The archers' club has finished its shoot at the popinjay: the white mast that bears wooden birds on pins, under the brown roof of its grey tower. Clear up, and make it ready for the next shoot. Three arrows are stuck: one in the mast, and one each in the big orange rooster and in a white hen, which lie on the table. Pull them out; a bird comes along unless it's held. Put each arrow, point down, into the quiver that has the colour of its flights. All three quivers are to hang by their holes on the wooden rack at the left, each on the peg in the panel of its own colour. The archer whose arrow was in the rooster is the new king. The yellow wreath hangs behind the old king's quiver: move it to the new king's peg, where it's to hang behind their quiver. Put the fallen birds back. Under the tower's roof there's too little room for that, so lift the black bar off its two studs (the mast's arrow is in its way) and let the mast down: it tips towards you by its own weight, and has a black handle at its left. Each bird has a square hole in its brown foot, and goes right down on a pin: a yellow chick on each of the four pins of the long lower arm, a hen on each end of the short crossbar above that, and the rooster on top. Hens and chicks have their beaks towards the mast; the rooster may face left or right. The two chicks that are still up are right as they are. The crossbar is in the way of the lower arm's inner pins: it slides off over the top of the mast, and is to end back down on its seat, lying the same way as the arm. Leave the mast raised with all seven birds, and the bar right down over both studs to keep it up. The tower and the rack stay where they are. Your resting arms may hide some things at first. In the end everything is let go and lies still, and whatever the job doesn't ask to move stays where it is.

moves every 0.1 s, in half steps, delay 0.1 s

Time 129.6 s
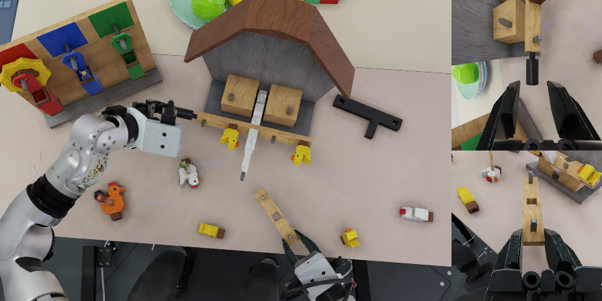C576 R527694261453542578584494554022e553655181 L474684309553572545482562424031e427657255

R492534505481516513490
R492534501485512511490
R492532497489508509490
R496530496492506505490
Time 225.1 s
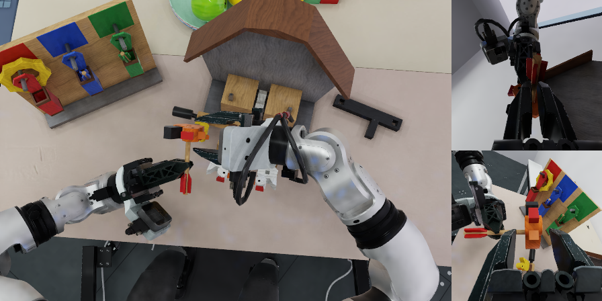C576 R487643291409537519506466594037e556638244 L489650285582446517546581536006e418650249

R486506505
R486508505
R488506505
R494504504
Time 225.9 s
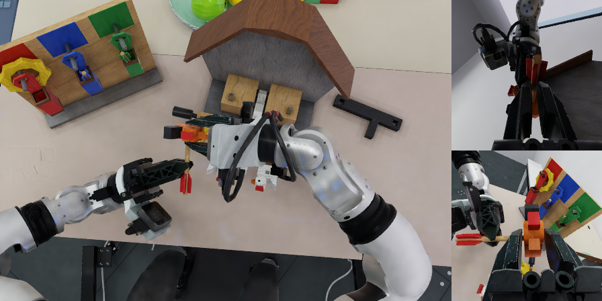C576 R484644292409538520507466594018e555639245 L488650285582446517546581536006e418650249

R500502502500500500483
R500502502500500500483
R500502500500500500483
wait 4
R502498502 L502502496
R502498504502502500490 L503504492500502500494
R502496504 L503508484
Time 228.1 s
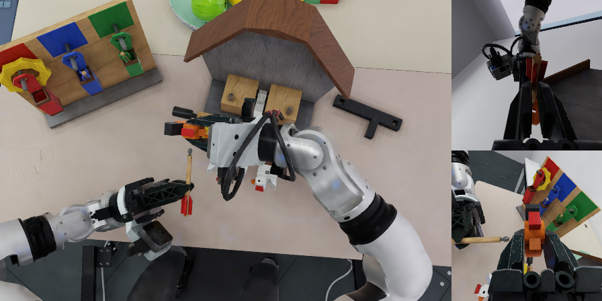C576 R485643293410537522508465593018e555639245 L489652277582444515547580537006e416652246

L498510500
L498506500
L500504500
hold
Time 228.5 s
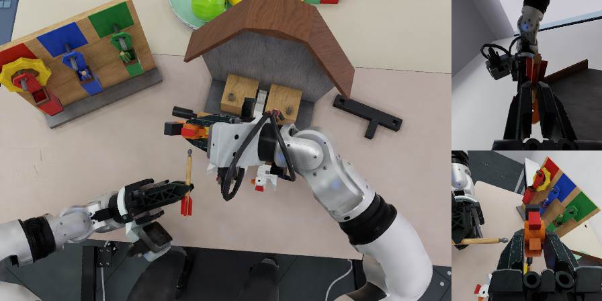C576 R485643293410537522508465593018e555639245 L489653277582445516547581536006e416652246

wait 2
L488500507492498497494
L479498514485494491494
R513512481508500501490 L462496523475490482494
R525522464518500501490 L452494532468486476494
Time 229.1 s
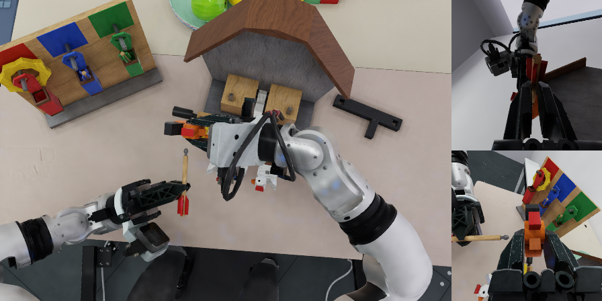C576 R486644293410537523509465593018e557639242 L486654278580444522548581532006e415651244

R534532445526500500490 L450492532468486474494
R529528438532498502490 L454490530472486476494
R527524438530496502490 L460490527476488480494
R523526438534496503490 L458490527476486480494
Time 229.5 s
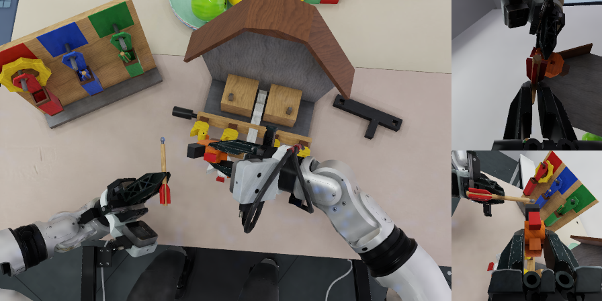C576 R494651284411535531511452587018e563639231 L478654282570440538556580522006e413651242

R523530438538496503490 L454490530472486476494
R518526448532496504490 L462492525476488480494
R510524451534494503490 L458492525474488478494
R511532457536496505490 L452492528472486476494
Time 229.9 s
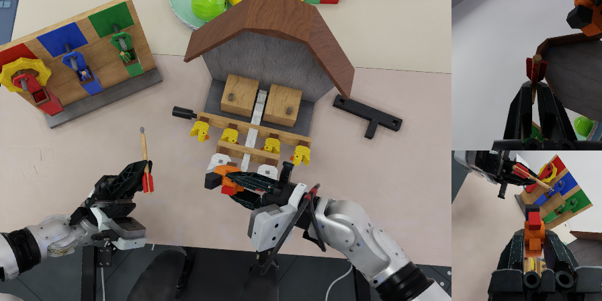C576 R498655276411527537512436576018e566637220 L472654286561439551563576515006e412649240

R513542457536498501490 L442492534466484472494
R509540463532498502490 L442490534466484470494
R510538475526500500490 L442492534464482469494
R509538483518500503490 L442492534466482469494
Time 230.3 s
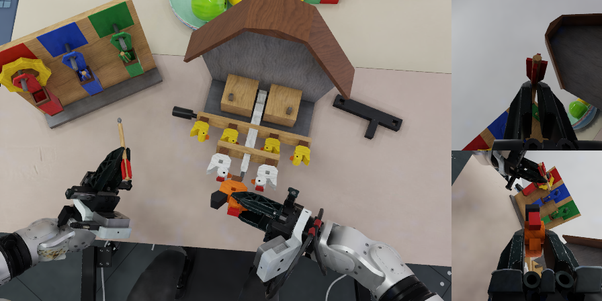C576 R500661271411518542512421560018e566637217 L463654291547443568573568507006e411647238

R508530497508500501490 L442494534466482470494
R506526506 L440494535464484471494
R506518506 L442496534464484471494
R504516498494500500490 L442496534464484471494
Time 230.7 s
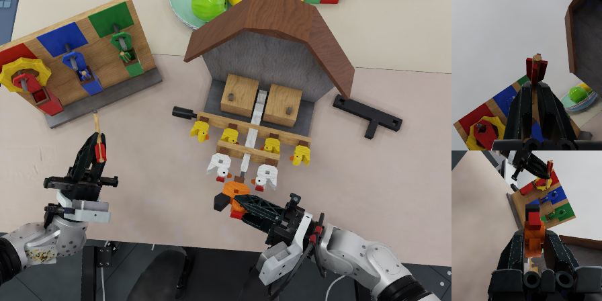C576 R501663272411515543512417555018e566640218 L453654295531453583582557502006e409643235

R502512496494500500490 L442494534466482470494
R500510494494500502490 L442492534466482470494
R500510494494500502490 L442494532466482470494
R500510494494500500490 L442494532466484470494
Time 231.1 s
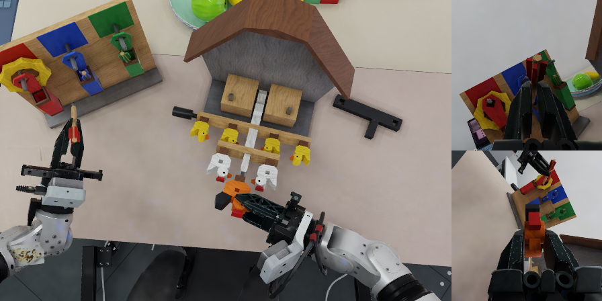C576 R501664272411515542512417555018e566641218 L444654300516469594590544500006e409638232

R500508496 L442494532466484470494
R500504498 L442494532466482469494
L446496530470484472494
L450498528472484476494
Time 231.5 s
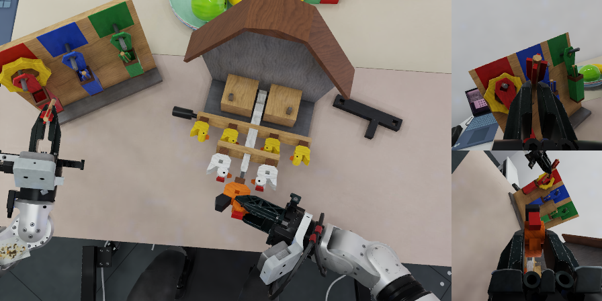C576 R501665271411516542512418556018e566641218 L436654304503487599596530501006e409633229

L458496523478488480494
L463494519481488483494
L473498516487492489494
L479502514491494493494
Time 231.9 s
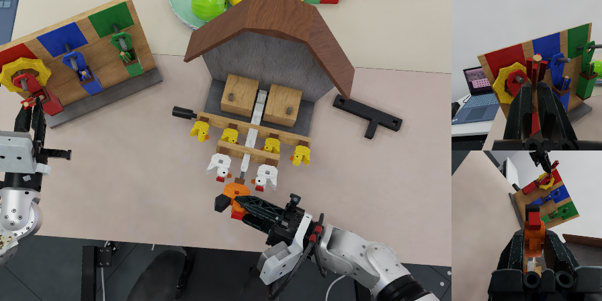C576 R501665271411516542512418557018e566641218 L431654307497500600598520503006e409631227

L485504511498496496494
L489504511
L491506511
L491508509502498498494
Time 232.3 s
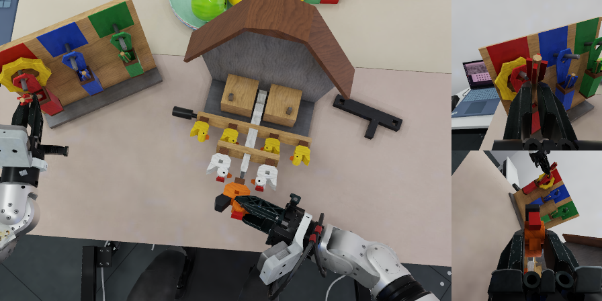C576 R501665271411516542512418557018e566641218 L430656308496503600598518503006e409631228

L491512511
L491514511500498500494
L491520515496498500494
L489524515494498500494
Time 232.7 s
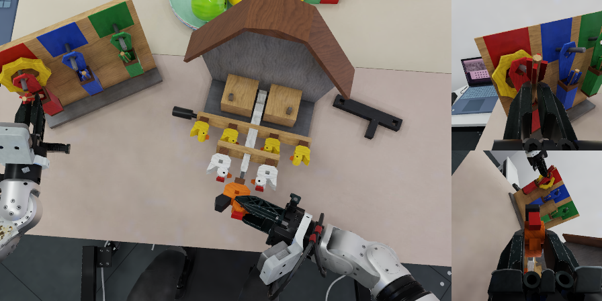C576 R501665271411516542512418557018e566641218 L429659310496504600599517504006e409633230

L489526515490498499494
L487522513488498497494
L487518513488496495494
L491508511494496496494
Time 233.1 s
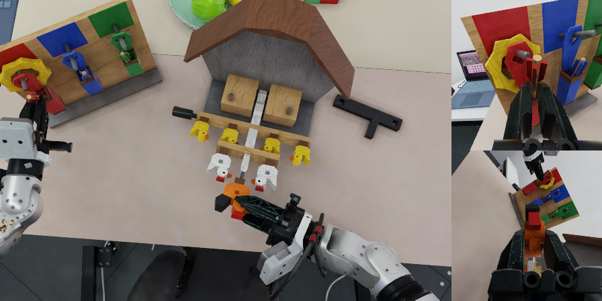C576 R501665271411516542512418557018e566641218 L429665311496512599599516502006e409635231

L493504509496498496494
L493502509496498496494
L491504511496498496494
L493506511496498496494
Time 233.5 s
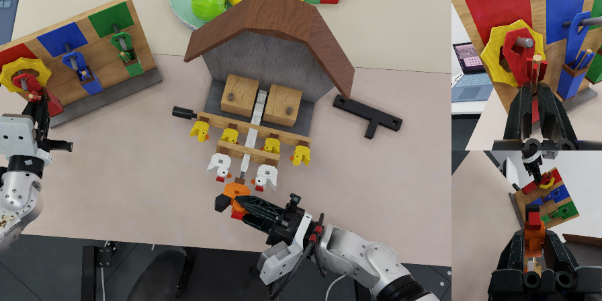C576 R501665271411516542512418557018e566641218 L428667312496517598599515502006e409635232

L493500509
L492496507
L494494504
L494494504
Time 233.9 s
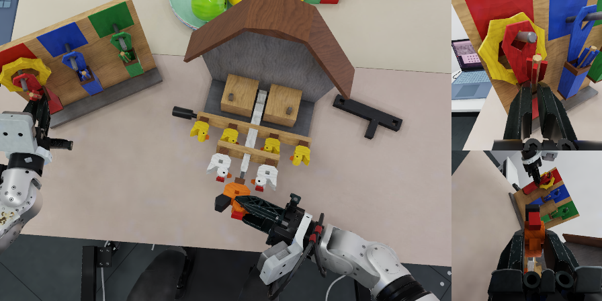C576 R501665271411516542512418557018e566641218 L428668313496518598599514501006e409635232

L496494504
L494494504
L496494504
L498494502
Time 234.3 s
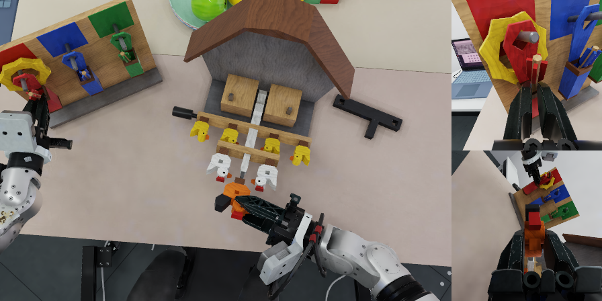C576 R501665271411516542512418557018e566641218 L428668313495518598599514502006e409635233

L500494502
L500496502
hold
hold
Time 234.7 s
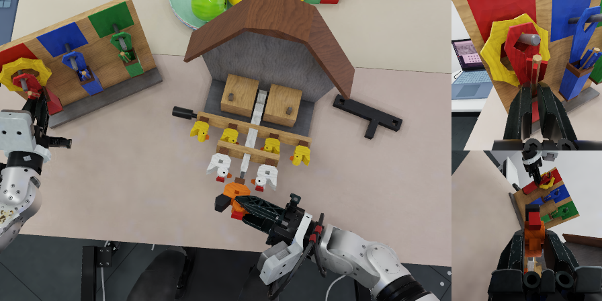C576 R501665271411516542512418557018e566641218 L428668313495518598599514502006e409635233

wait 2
R502502500 L500498500500500500514
R506502500 L500498500498500500511
R506504502 L501496482498500500508
R504504504 L500498468
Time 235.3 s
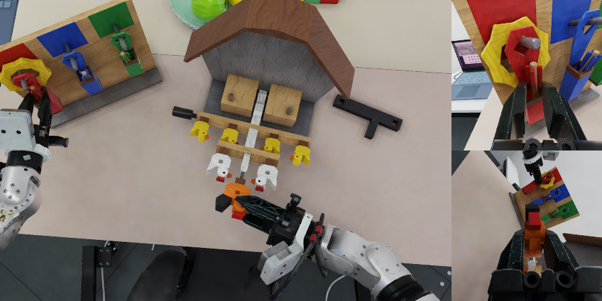C576 R502665271411516542512419557018e566641218 L427667313495518598599514502016e409635232

R502504504 L499498464
R500504502 L502502470
R500502502 L502502474
R498502502 L500504476
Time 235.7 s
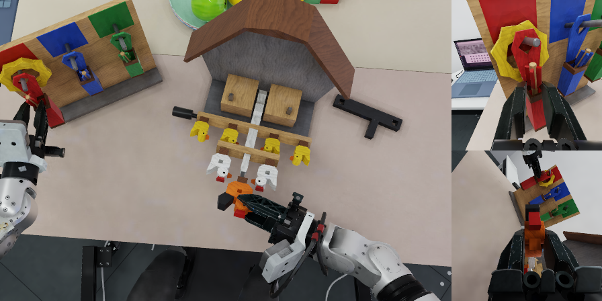C576 R502666272411516543512419557018e566642218 L427665308495517598599513502016e409632229

R500502502 L500506476
L499506482
R500502504 L501506484
R500504506 L499506484
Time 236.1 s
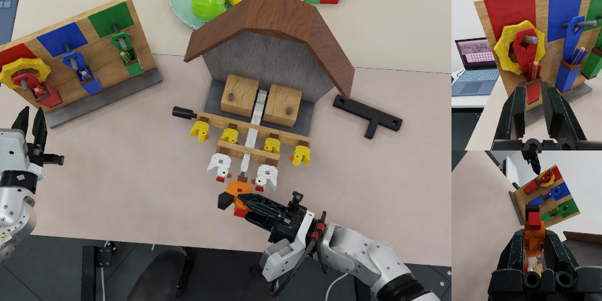C576 R502666272411516542512419557018e566642218 L428665305496517598599512502016e409630227

R501506508 L499506486
R501506508 L497508490
R500504506 L500510494
L498510494
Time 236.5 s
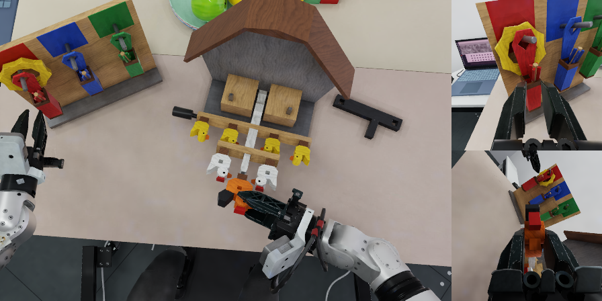C576 R502667273411516542512419557018e566644219 L428664304496517598599512502016e409630226

L498508494
L498508496
L498506496
L498506498
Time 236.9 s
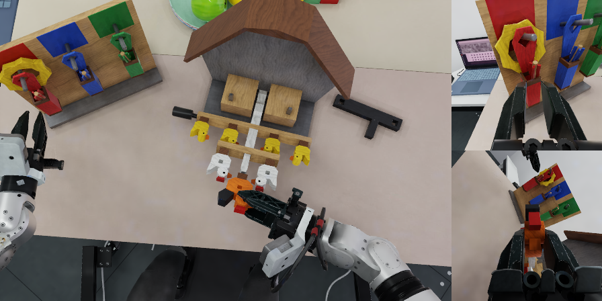C576 R502667274411516542512419557018e566644219 L428665304496518598599513502016e409629226

L500504498
hold
hold
hold
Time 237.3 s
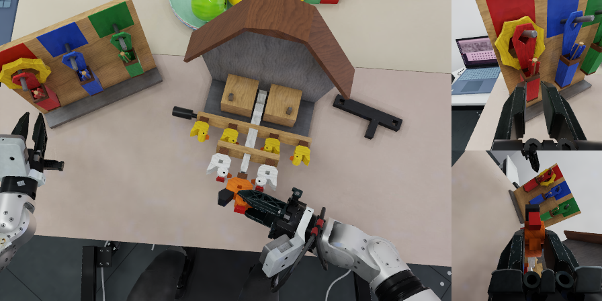C576 R502667274411516542512418557018e566644219 L427666303495518598599513502016e409630226

hold
hold
hold
hold
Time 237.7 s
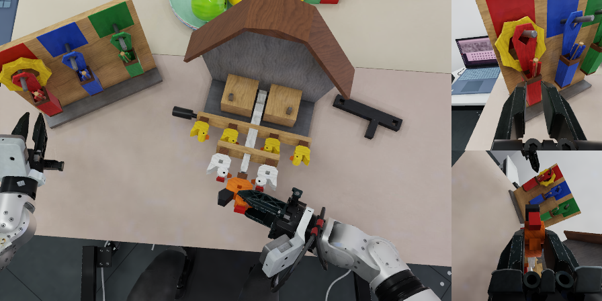C576 R502667274411516542512418557018e566644219 L427666303495518598599513502016e409630226

hold
hold
hold
hold
